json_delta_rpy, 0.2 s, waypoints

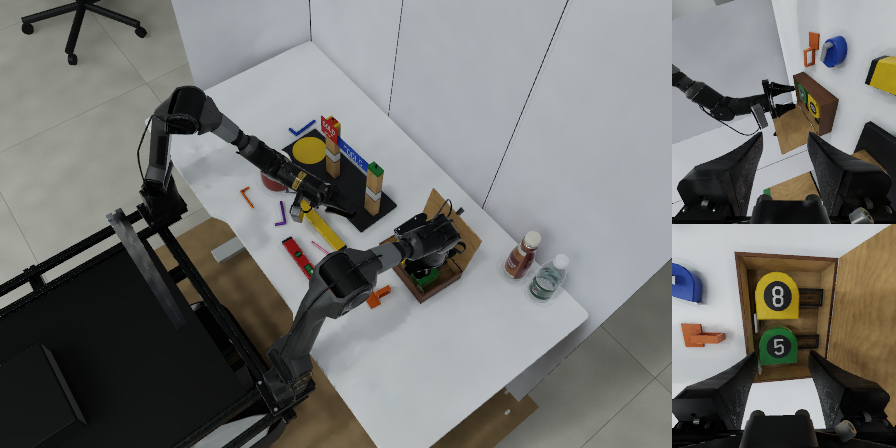R 405 -288 73, 12 14 -98, 99 -4 12, 64. L 321 -88 131, 39 -91 -15, 23 26 -94, 55. Camera -151 -672 1291, 31 42 -85, 81 -59 0

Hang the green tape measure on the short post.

{"right": {"position": {"x": 0.1, "y": 0.0, "z": 0.0}, "rotation": {"roll": 0.0, "pitch": 0.0, "yaw": 0.1}, "grip": 0.65}, "left": {"position": {"x": 4.9, "y": -7.0, "z": -2.9}, "rotation": {"roll": -0.6, "pitch": -0.8, "yaw": -1.6}, "grip": 0.54}}
